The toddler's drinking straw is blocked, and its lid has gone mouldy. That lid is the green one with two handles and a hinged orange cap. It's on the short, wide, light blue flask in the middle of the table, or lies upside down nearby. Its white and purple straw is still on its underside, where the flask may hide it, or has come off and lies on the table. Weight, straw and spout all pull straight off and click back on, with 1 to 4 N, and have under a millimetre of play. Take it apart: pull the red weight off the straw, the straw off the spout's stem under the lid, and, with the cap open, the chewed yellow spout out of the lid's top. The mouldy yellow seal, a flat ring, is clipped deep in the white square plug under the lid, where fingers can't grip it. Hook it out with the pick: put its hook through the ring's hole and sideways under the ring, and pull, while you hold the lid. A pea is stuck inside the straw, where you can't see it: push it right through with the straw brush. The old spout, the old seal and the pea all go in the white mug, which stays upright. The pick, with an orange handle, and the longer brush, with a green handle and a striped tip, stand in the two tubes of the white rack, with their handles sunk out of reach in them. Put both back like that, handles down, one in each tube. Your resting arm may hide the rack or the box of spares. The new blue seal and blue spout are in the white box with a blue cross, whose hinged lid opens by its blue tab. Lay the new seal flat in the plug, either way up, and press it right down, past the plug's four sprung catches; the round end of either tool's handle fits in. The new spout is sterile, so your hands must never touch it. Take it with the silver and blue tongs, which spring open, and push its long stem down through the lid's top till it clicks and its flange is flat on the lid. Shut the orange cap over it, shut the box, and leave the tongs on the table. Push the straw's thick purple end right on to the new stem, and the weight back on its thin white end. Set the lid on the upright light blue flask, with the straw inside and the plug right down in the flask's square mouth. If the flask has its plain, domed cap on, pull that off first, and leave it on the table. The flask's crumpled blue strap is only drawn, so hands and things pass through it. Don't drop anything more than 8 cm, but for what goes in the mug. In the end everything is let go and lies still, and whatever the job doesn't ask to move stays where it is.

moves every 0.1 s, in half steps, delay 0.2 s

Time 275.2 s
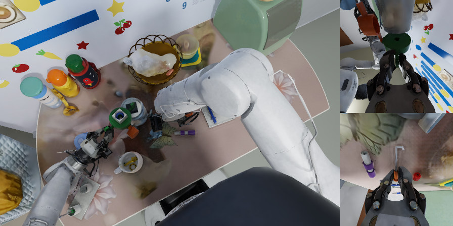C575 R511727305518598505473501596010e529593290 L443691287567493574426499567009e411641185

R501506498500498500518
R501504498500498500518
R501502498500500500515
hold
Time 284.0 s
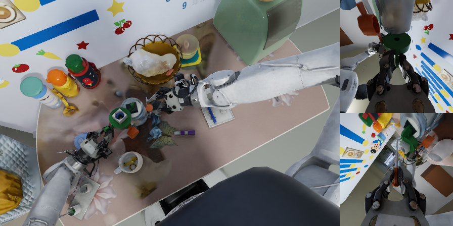C575 R477667303408538499527563427011e598594302 L443691287567493574426499567009e411641185

R470486494469522504490
R466488492469520504490
R463490493469520504490
R463490493467520503490
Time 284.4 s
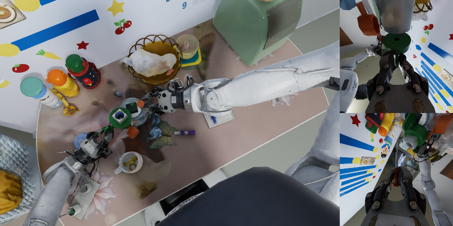C575 R472663303407535508510546412011e597598303 L443691287567493574426499567009e411641185

R462490492467520503490e486540511
R461488494470518503490e488550510
R462490496465518502490
R460492500463518502490
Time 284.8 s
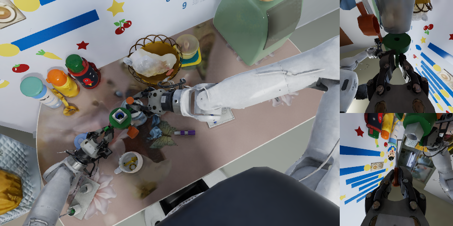C575 R464661303408536514495524403011e593604305 L443691287567493574426499567009e411641185

R457494496466516501490
R460494500465518502490
R474498498477512502490
R484512492488502501490
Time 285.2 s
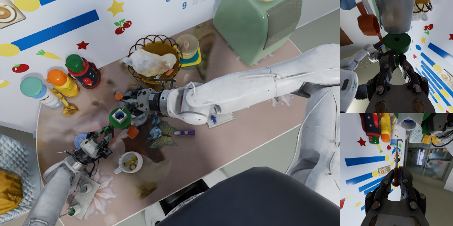C575 R456659303410539517481500402011e590616306 L443691287567493574426499567009e411641185

R489522495493496501490e495542493
R491520495494496499490e498544490
R495518497
R496516494499496502490
